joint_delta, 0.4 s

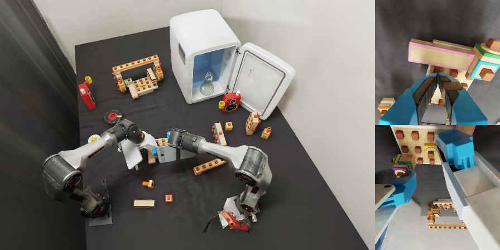R joints 43 97 -76 -28 59 22, 318 -21 93, 49 6 -87, -13 99 -1, 29. L joints 36 89 -58 -10 52 -7, 247 62 55, 9 -24 -97, 94 34 1, 0. Camera -191 -45 1030, 51 -3 -86, -3 -100 1

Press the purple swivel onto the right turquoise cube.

R497506503502486501471 L500507509499498502500
